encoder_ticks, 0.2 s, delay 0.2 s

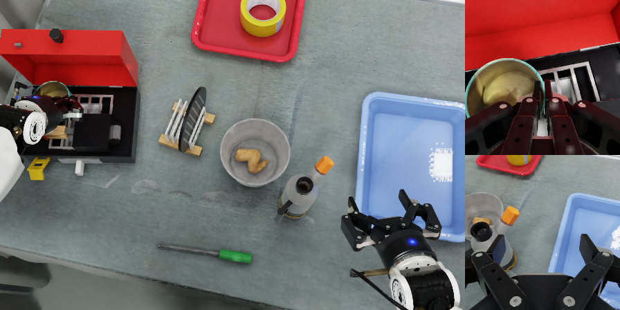R joints -4 -51 25 -124 40 22 39, 393 -246 227, 77 28 -58, 34 -94 0, 87. L joints -27 39 -27 -72 -42 7 -46, 499 387 110, 61 0 -79, 0 -100 0, 7. Camera 156 -42 1052, 30 6 -95, 21 -98 0
2008,1469,2330,632,2505,2296,2487,87,1742,2492,1739,1228,1576,2127,1519,7

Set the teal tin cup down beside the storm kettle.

2008,1469,2330,632,2505,2296,2487,88,1790,2538,1750,966,1578,2241,1393,0
